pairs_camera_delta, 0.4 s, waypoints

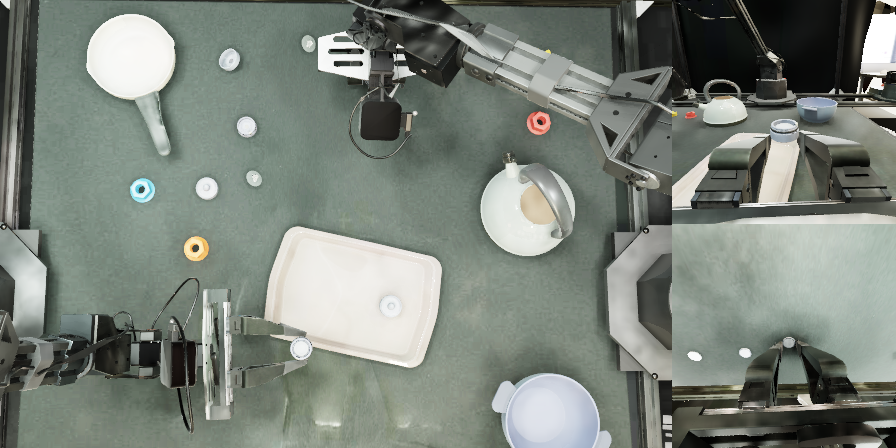R 51 -205 875, -3 11 99, -100 0 -3, 18. L -46 147 748, 100 -1 -5, 0 99 -11, 24. Camera 856, 3 -11 -99

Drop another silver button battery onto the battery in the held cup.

R: position x=+1 y=+2 z=-15 rotation rx=+0.1 ry=+0.2 rz=+0.0 grip=-18 | L: position x=+0 y=+0 z=+0 rotation rx=+0.0 ry=+0.0 rz=-0.2 grip=-9
